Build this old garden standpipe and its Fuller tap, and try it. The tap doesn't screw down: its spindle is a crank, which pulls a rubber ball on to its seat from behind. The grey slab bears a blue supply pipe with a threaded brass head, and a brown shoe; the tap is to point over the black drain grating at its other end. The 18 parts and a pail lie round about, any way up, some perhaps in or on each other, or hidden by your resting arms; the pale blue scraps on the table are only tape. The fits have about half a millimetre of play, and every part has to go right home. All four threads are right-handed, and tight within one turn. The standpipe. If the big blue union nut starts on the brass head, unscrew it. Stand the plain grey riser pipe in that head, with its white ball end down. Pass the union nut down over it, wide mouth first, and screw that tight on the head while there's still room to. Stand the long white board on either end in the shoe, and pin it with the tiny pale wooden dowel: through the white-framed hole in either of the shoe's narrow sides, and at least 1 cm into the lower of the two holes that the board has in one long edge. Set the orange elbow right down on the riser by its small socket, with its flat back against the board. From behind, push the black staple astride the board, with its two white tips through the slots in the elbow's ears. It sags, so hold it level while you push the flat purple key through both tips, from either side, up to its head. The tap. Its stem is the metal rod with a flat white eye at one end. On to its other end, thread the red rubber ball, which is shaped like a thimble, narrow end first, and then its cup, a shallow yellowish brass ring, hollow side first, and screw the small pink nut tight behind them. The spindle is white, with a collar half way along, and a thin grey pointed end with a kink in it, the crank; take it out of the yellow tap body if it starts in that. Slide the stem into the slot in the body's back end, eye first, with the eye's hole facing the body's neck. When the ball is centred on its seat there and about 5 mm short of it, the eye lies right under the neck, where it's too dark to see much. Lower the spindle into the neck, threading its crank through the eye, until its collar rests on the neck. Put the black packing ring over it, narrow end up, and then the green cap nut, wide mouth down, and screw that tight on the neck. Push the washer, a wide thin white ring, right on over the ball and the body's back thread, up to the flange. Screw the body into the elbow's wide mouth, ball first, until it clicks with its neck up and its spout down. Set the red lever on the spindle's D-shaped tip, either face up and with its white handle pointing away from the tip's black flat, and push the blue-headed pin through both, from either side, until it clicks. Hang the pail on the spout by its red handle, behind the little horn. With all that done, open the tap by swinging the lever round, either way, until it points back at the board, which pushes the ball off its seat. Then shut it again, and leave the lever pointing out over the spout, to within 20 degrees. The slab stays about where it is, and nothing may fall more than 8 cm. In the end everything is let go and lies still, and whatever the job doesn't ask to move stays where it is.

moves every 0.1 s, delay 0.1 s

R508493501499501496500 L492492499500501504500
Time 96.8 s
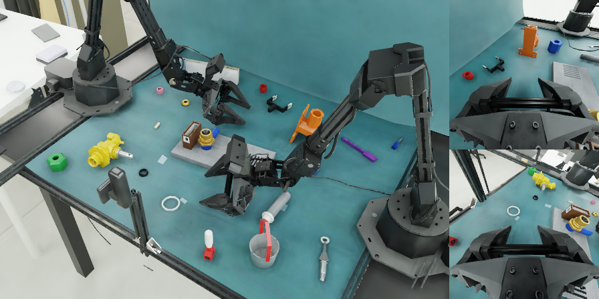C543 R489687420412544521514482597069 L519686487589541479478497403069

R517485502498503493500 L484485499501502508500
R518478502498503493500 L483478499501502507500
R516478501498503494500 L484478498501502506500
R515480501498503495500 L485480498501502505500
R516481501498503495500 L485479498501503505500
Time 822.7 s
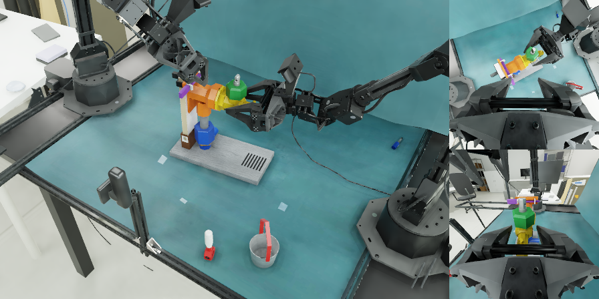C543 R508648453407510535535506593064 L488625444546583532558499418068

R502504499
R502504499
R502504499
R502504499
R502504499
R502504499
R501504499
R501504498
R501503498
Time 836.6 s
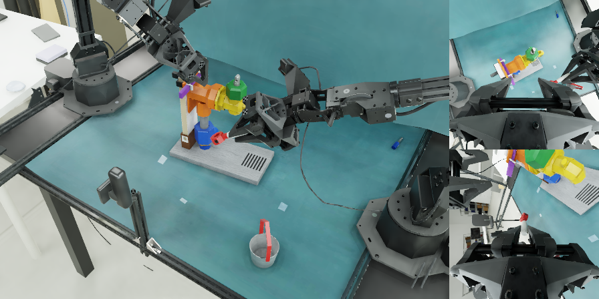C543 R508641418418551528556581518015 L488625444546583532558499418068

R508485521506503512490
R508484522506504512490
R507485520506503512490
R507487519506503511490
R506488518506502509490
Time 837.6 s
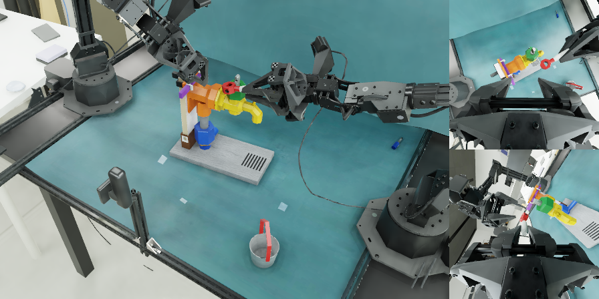C543 R515625436411515544531590532015 L488625444546583532558499418068

R513478533511505514490
R510486527509504511490
R506497518506503506490
R503503510503501503490
R501508505
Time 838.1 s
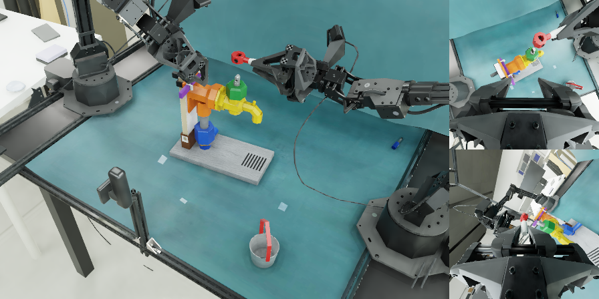C543 R520618446413496549520589541015 L488625444546583532558499418068

R500511504
R499513502
R499513502
R500512501
R500510501
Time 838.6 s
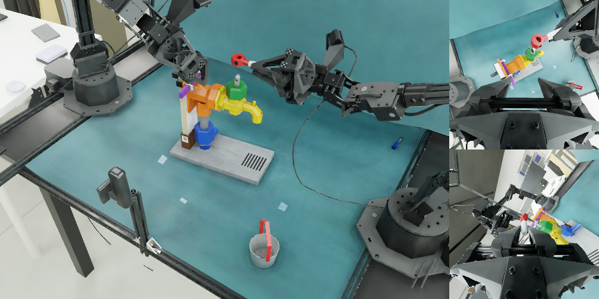C543 R520621447413496549519589542015 L488625444546583532558499418068

R500507501
R500506501
R500505501
R500505501
R500505501
R500505501
R500505501
R500505501
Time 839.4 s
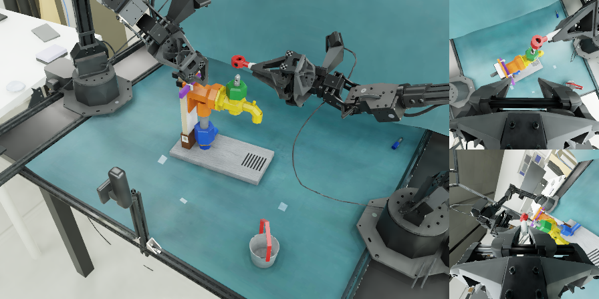C543 R520622447413496549519589542015 L488625444546583532558499418068

R500504501
R500503501
hold
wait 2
R500504500501501500490
R500507500
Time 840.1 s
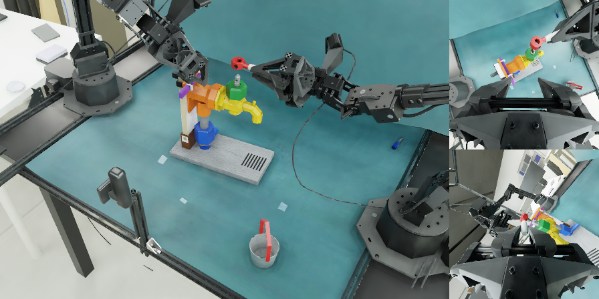C543 R520623447414496550520589542015 L488625444546583532558499418068

R500505499
R498506498
R498507497
R498505497
R498506497
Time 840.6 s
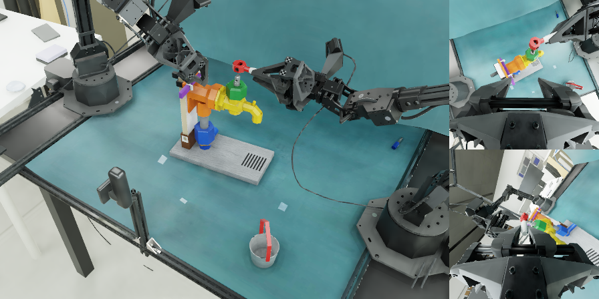C543 R520626448414496551521588542015 L488625444546583532558499418068

R498507497
R498505497
R498503497
R498501497
R498500497
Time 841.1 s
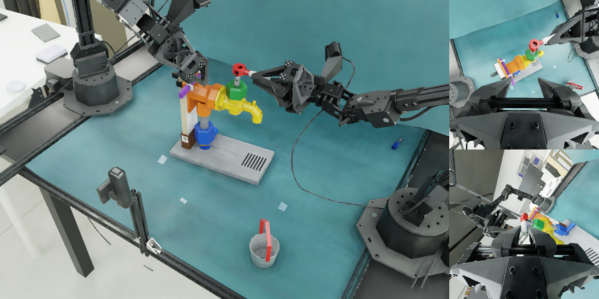C543 R520628448414496551521588542015 L488625444546583532558499418068

R498501497
R498501497
R498500497
R498501497
R498501497
R498501497
R498500497
R498500497
R499500497
R499500498
R499499498
R499499498
R499499498
R499499498
R499500498
R499499498
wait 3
R499499498
R498500498500500501490
R498500498
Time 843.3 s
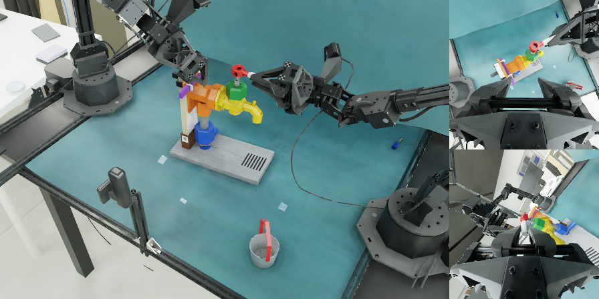C543 R520628447414495551520589542015 L488625444546583532558499418068

hold
hold
hold
hold
hold
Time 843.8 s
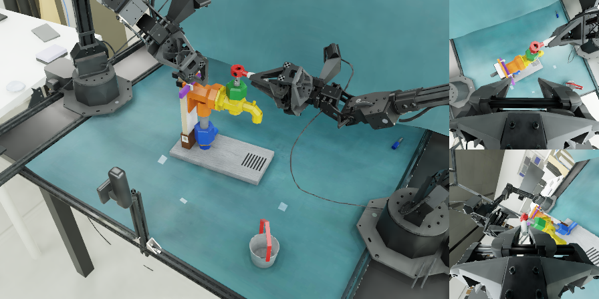C543 R519628447414495551519589542015 L488625444546583532558499418068

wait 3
R501499501
hold
hold
R501499501
R501501501
R501502502
R502503502
R501505502
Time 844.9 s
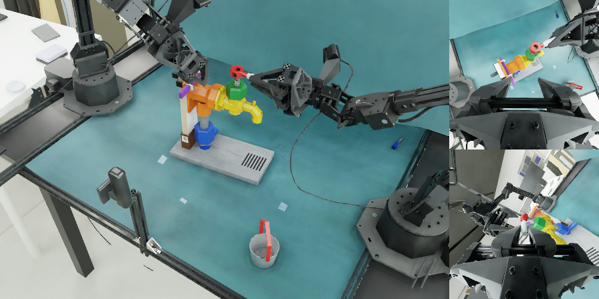C543 R519628446414495550519588542015 L488625444546583532558499418068

R501505502
R501504502
R502505502
R501507502
R502506502
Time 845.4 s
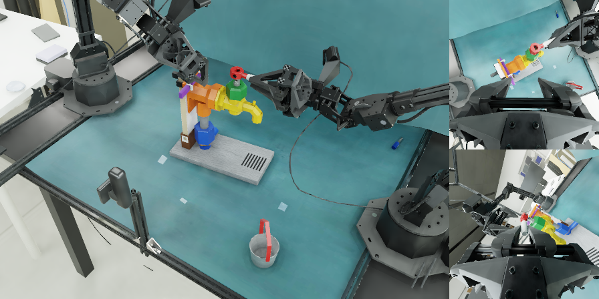C543 R519629446414493550518589543015 L488625444546583532558499418068

R501506502
R502505502
R502505502
R502505502
R502505502
R502505502
R502505502
R502505502
R502505502
R502505502
R502505502
R502505502
R502504502
R502502502
R502501502
R502501503
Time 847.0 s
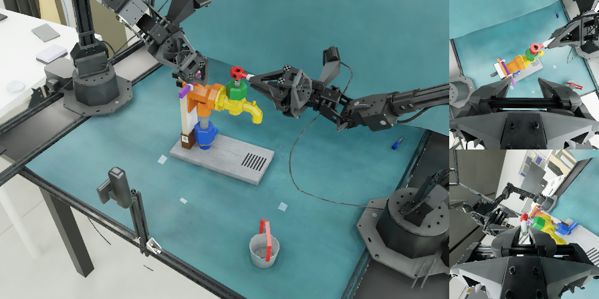C543 R519629446414494550518589543015 L488625444546583532558499418068

R501501503
R502501504
R502501504
R502501504
R501502504
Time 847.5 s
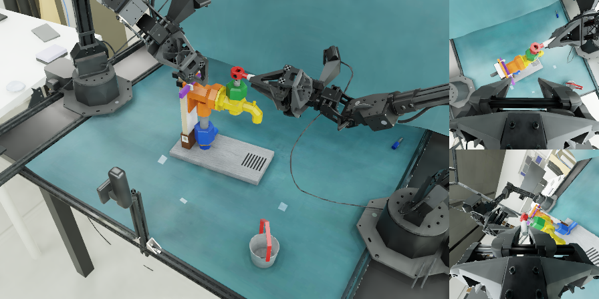C543 R519629447413494550519588543015 L488625444546583532558499418068

R499501502
R499500500
hold
R500499500
R501499500
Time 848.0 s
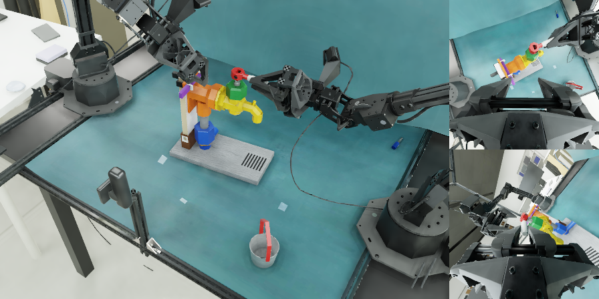C543 R520630447414495551520589542015 L488625444546583532558499418068

R501499501
R501499502
R500499501
R500498500
hold
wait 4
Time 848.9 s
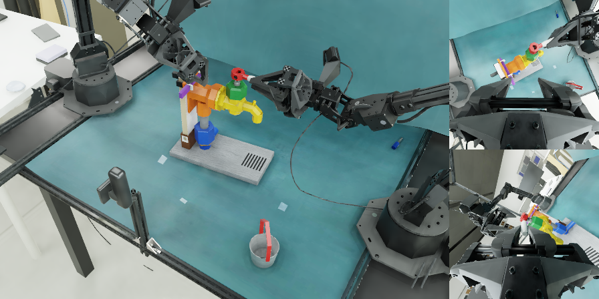C543 R520630447414495551520589542015 L488625444546583532558499418068

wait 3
R500501500
R500503500
R500505500
R499508500
R499510500
R500511500
R500508500
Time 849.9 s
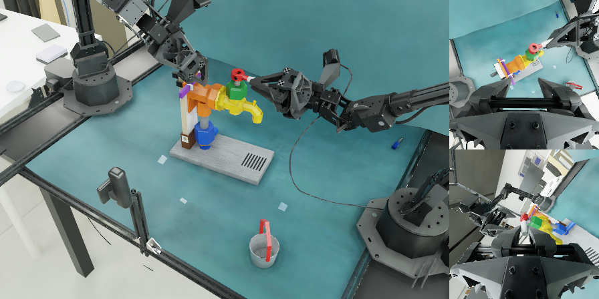C543 R520631447414494551519588543015 L488625444546583532558499418068

R500507500
R500505500
R500505500
R500505500
R500505500
R500505500
R500505500
R500505500
R500503500
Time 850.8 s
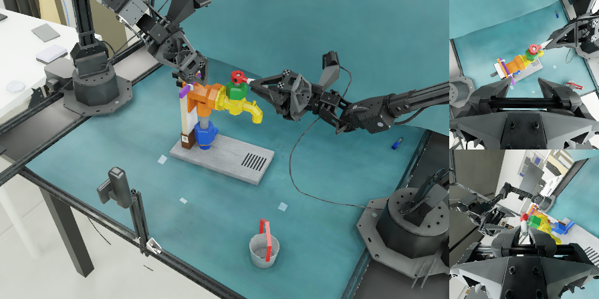C543 R519632447414494551519589542015 L488625444546583532558499418068

hold
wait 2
R500503500
R500504500
R500504500
R500504500
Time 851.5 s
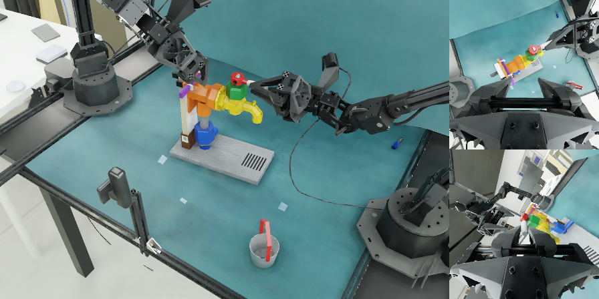C543 R519633447414495551519589542015 L488625444546583532558499418068

R500503500
R500503500
R500503500
R500503500
R500503500
R500503500
R500503500
R500503500
R500503500
R500503500
R500503500
R500502500
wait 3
R500500500
R500499500500499500519
R500501500499499500519
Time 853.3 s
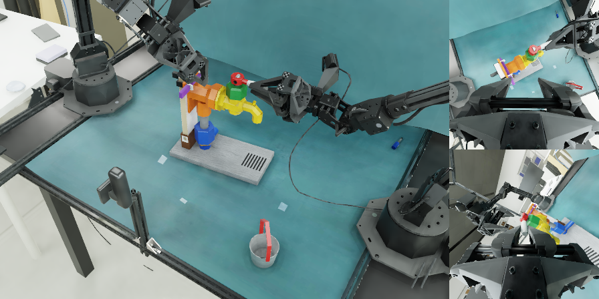C543 R519634447414495550519588542018 L488625444547583532558499418068

R500500500499500500515
R501496501
R501495501
R501494501
R500494501
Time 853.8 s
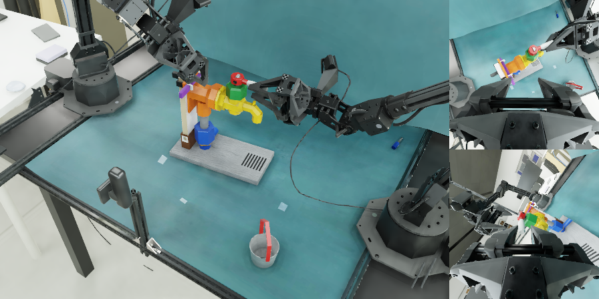C543 R519635447414497550520589541033 L488625444547583532558499418068

R500493501
R500493501
R500493501
R500493501
R500493501
R500494501
R500494501
R500494500
R500494500
R500494500
R500494500
R500493501
R500494500
R499496500
R499497501
R500497501
R500497501
R499497501
R499497501
R499497501
R499497501
R500497501
R499497501
R499497501
R506493505 L505499503500507500494
R513489510 L509497507500513499494
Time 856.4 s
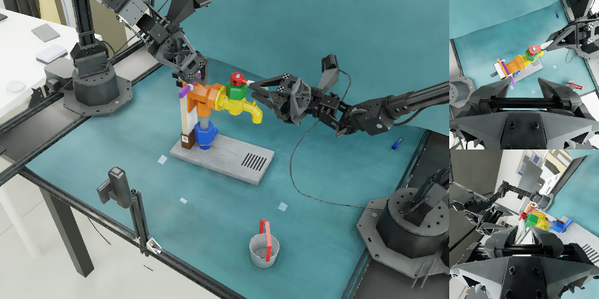C543 R520634447413496550519589541033 L488625443547583531555499417066

R518488515501502500500 L511496510499516499492
R518490516501503499500 L512495512499515499495
R520492523501506497500 L511495512499513499493
R523493530501510496500 L509497510499511499495
R523493533501512495500 L507498509499509499500
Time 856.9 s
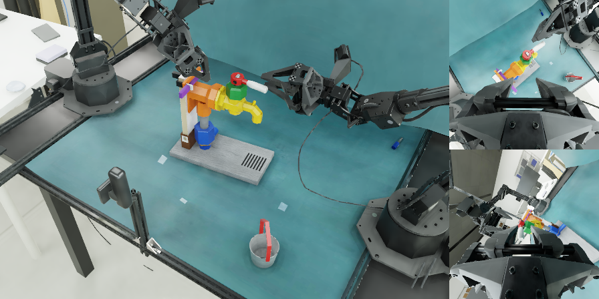C543 R529632455417498556525588540033 L493624446554582519534499406055

R523493533500512495500 L508498509499511499495
R525495533499513494500 L509498510499513499495
R519495525499510496500 L508498509499509499500
R516495519500508497500 L509498509499510499495
R515495515500506498500 L510500509500513499495
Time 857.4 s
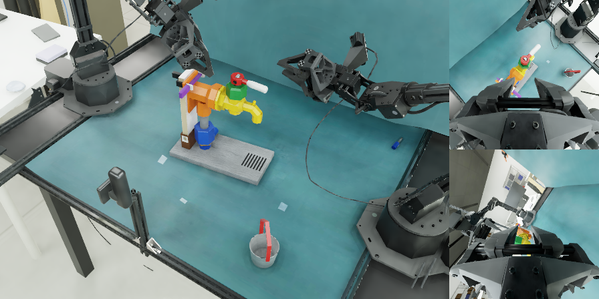C543 R539632466427506569538586533033 L495623449557581508517498402048

R525497516499509496500 L511499510499514499492
R535499518498513495500 L510500510499513499494
R532498515499512495500 L508500508499509499500
R534502511498512495500 L507500507499509499495
R537505507497512494500 L507501507499510500495
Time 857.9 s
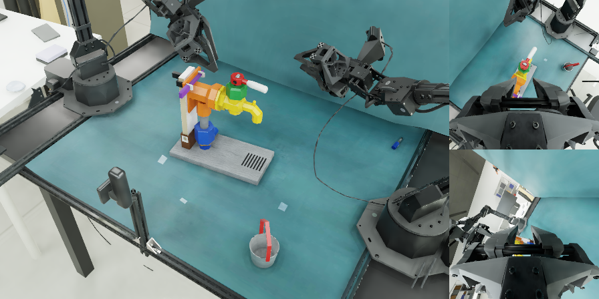C543 R551632472439512579549584525033 L499623451559580497498498400039

R537507505497512494500 L507500508499510500500
R533507504497511495500 L509499509498511499495
R528507504497510496500 L510501508498512499500
R528507504497509496500 L511500509498513499493
R529507504496510495500 L510501509499514500495
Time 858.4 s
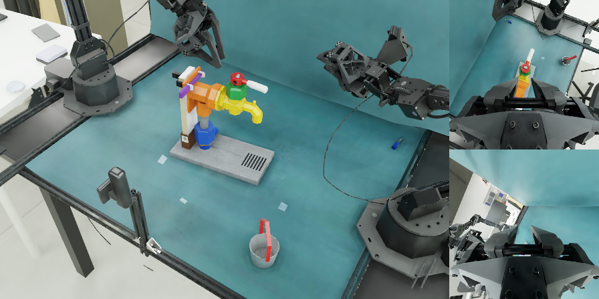C543 R564633473453518586557581514033 L502623454558580487480498402031

R530508504496510496500 L510500510498514500493
R528508503496510496500 L511500509498514499495
R527508503496509496500 L511500509497515499492
R525507503496509496500 L511501509498515499494
R527507504496510496500 L511500509497515500492
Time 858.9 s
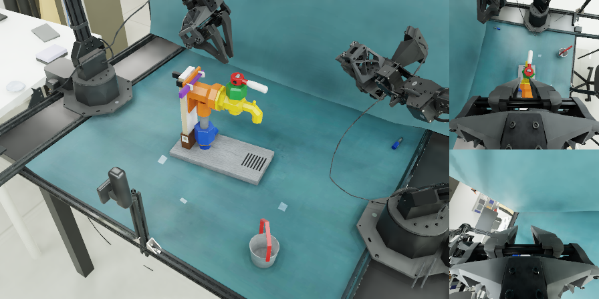C543 R578635474468525591563578501033 L507623458554579471453499412018

R527507503496510496500 L511501509497514500495
R530507504495511496500 L511502508497514500494
R530507504495511496500 L511505506497514500500
R529507504495510497500 L512507505497514500500
R527504504496510497500 L512509505497514501500
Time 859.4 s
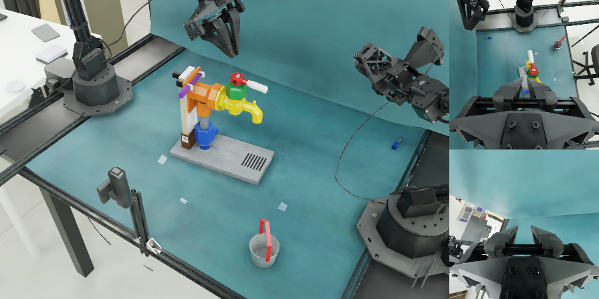C543 R590638475484532593566574486033 L510624462546579459433501426010

R532504505495511496500 L512508505497513501500
R538504506493514496500 L511508504497511501500
R534502506494512497500 L509505502497508500500
R535503506493512496500 L508506501497509500491
R537506505491513496500 L509507501497510500491
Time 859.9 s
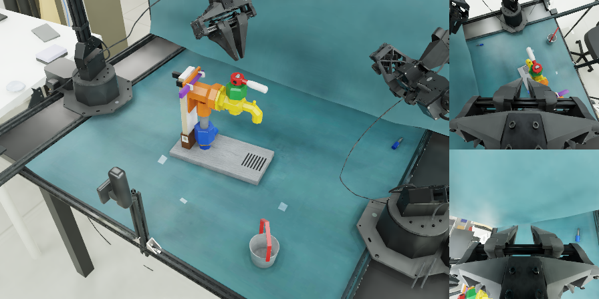C543 R604641475502541591567567468033 L512627464537578450419501441002

R534506505492512498500 L509507502497508501500
R533512501490512498500 L509507503497509501500
R532517499488512497500 L509508503497512500500
R524514499491509497500 L508506502497509500500
R517513499492507497500 L508507501497509501500
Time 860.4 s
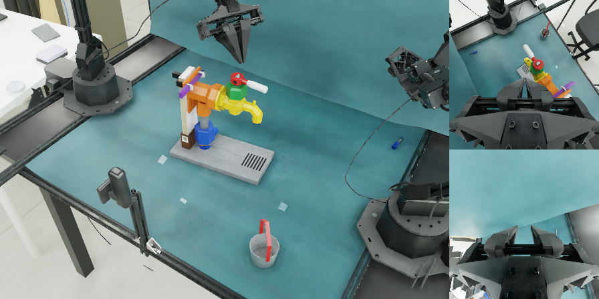C543 R617647474518553583563559449033 L514630465529578445411501455000

R512513497492505497500 L507509500497512500500
R508522492488503496500 L506513499497513500500
R505531488485503496500 L505514498497511501500
R502524491488502497500 L504509497497506501500
R496528488486499497500 L503510494497502501500
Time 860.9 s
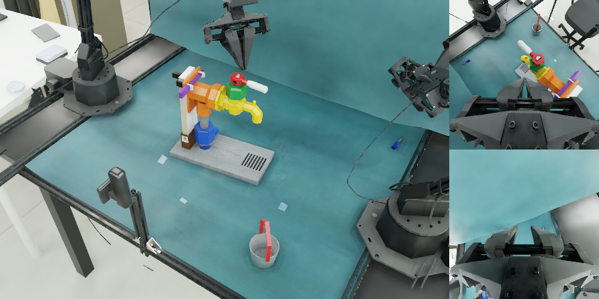C543 R621657470526565571561545435033 L515636465518578440404501473000

R492533485483498496500 L501513492497500501500
R491531485485498496500 L501514492497499501500
R490532484484497495500 L500510493497499501500
R490535482482496493500 L500506494
R493527486486497495500 L500504495
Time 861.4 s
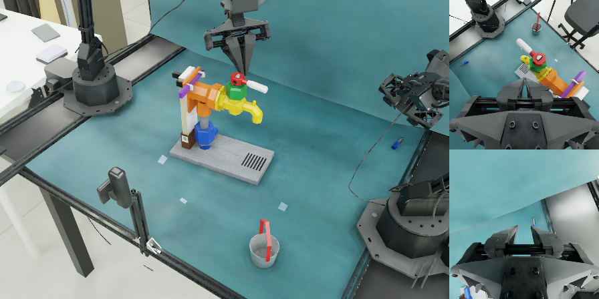C543 R618670464528578556566526430033 L515639464519577440404502472000

R494525488486497494500 L500503496
R495526488485497494500 L500503496
R494525489485497494500 L500503497
R496521492489498495500 L500502496
R499517496492498496500 L500503497
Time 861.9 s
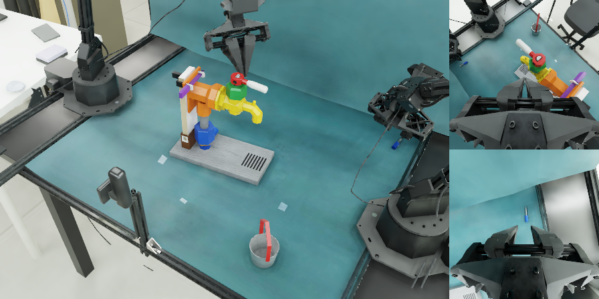C543 R615680459532586541570507429033 L515639463519577439404501472000

R500514498494499496500 L500503498
R500509499496499497500 L500503498
R500507501498500498500 L500501498
R502507503
R502508503
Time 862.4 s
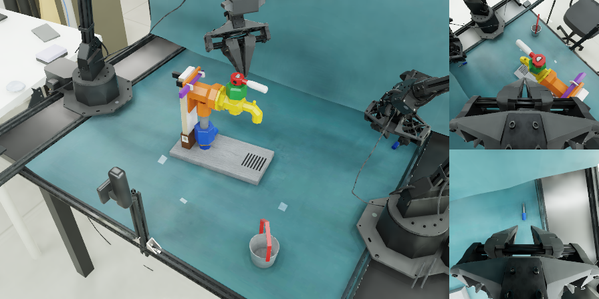C543 R615684459534587537571502430033 L515639463519576438404501472000

R503508503
R504507502
R504505501
R504503500
R503502499
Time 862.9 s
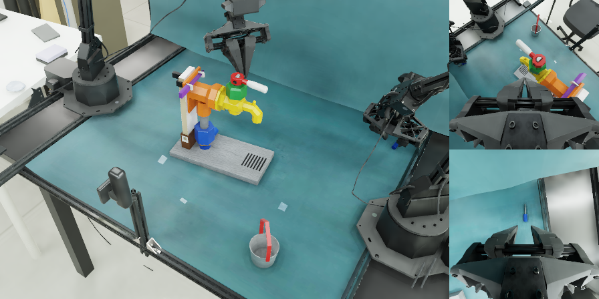C543 R615686460533586537572502431033 L515639463518576438404500472000

R503502499
R503501499
R502502498
R503501498
R503501499
R503501498
R502501498
R502501499
R502501498
R502501499
R502501499
R505509502499500499500
R508514505499499499500
R508514505
R508513504
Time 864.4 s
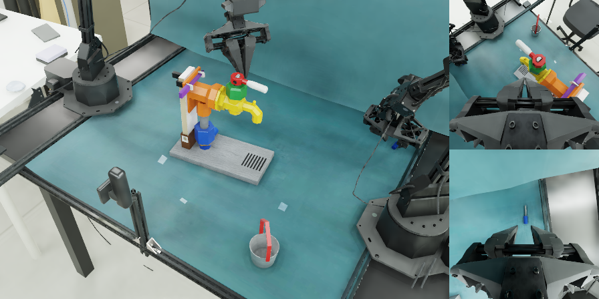C543 R617689462533586538573502432033 L515639463518576438404500472000

R507512503
R506510503
R506509503
R505508503
R505507504
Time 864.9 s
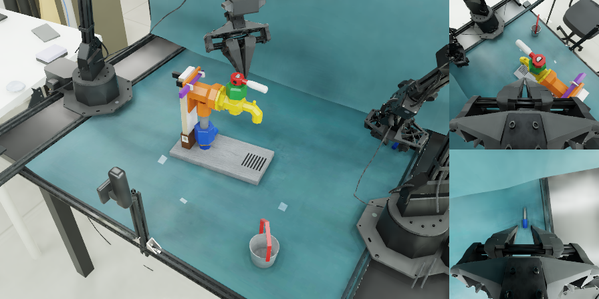C543 R619694463533587537573502432033 L515639463518576438404500472000

R505506504
R505504504
R504502503
R503500503
R503500502
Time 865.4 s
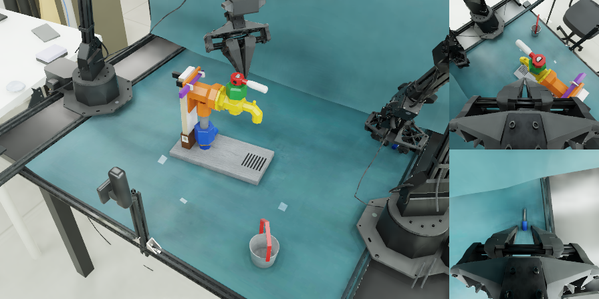C543 R619696464533587537574501432033 L515639463518576438404500472000

R503499502
R502500501
R503500501
R503500501
R502500501
R502500501
R502499501
R502499501
R503500501
R503500501
R502499501
R502499501
R502499501
R503499501
R504499502
R504499502
R504499501
R503499501
R501499501
R499500501
